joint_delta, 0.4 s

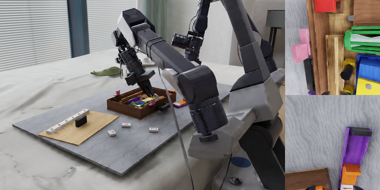R joints 36 102 -43 -5 0 132, 251 -118 103, 6 38 -92, -98 20 1, 42. L joints -34 140 -130 70 -12 -121, 319 52 82, -41 -24 -88, 91 -4 -41, 12. Camera -256 941 436, 54 -78 -32, -82 -57 0

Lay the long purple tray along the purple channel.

R526464575483451540501 L500500500500500500499
